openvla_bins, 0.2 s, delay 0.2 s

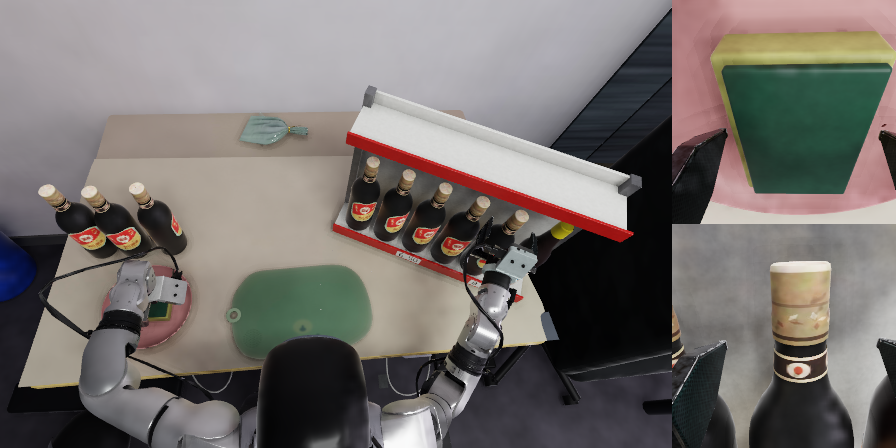R 356 12 745, 39 -86 31, 92 38 -11, 81. L -418 178 810, -28 50 82, 6 86 -50, 81. Camera 855, 8 -49 -87

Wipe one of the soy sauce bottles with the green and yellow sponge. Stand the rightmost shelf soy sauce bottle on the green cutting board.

128 129 128 128 128 128 255 128 128 128 128 128 128 255
